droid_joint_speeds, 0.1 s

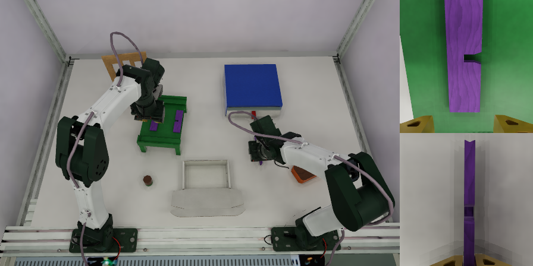R joints 26 84 41 -23 8 20, 286 -192 29, 41 4 -91, 8 -100 0, 4. L joints -21 111 96 -69 -2 -15, 366 169 114, 11 -1 -99, -12 -99 0, 33. Camera -168 6 954, 50 0 -87, -1 -100 -1

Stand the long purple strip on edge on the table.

[0.00, 0.06, -0.05, 0.10, 0.00, 0.00, 1.00, 0.01, -0.01, -0.01, 0.00, 0.00, 0.01, 0.65]
